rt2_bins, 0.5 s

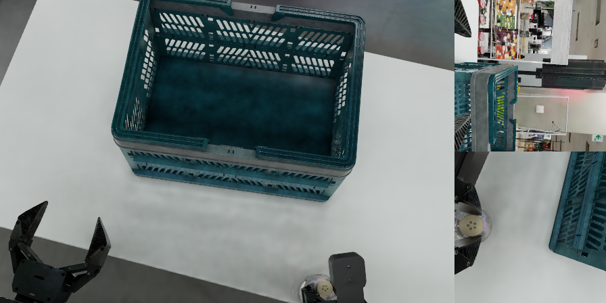R 306 -225 128, 43 16 -89, 36 -93 1, 28. L 325 224 270, 100 -5 2, -5 -100 5, 94. Camera 168 -75 1153, 32 8 -94, 25 -97 0

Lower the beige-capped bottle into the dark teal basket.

0 132 130 176 128 129 128 255 128 128 128 128 128 128 0
